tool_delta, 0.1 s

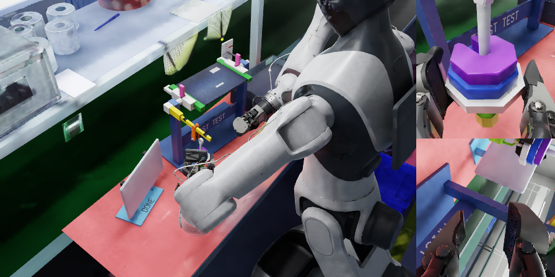R 109 951 1020, -75 42 -50, -24 -89 -39, 37. L -25 959 907, 2 0 100, 100 4 -2, 68. Camera 1140, 0 69 72, 100 0 0

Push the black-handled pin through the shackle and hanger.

R497511510493500502497 L500500500500500500484
